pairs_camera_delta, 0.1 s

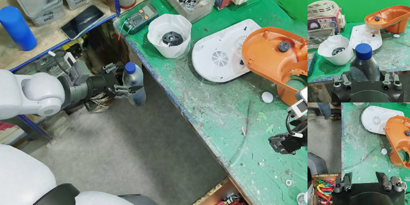R 284 65 699, -1 6 100, 81 -58 4, 59. L -55 -75 953, 72 -18 67, 48 82 -30, 67. Camera 999, 0 -36 -93

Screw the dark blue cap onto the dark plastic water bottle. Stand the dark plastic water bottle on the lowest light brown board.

R: position x=+0 y=+0 z=+0 rotation rx=+0.0 ry=+0.0 rz=+0.0 grip=+1 | L: position x=-45 y=+14 z=+54 rotation rx=-1.4 ry=-4.4 rz=-9.6 grip=-27
